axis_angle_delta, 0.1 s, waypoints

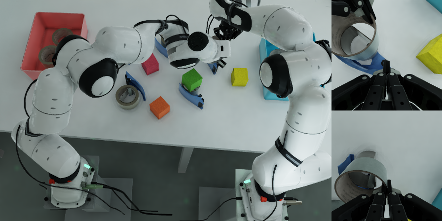R 598 -222 84, -22 -5 -97, 16 -99 1, 5. L 511 -186 73, 38 -35 -86, -67 -75 1, 0. Camera -246 -4 1195, 40 2 -92, 8 -100 1

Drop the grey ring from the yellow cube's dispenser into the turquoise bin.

right position: 0.1 0.2 1.9; rotation: 0.09 0.96 0.25 1.1; gripper: 0.0
left position: -0.2 0.4 -0.8; rotation: 0.93 0.35 0.13 1.1; gripper: 0.0
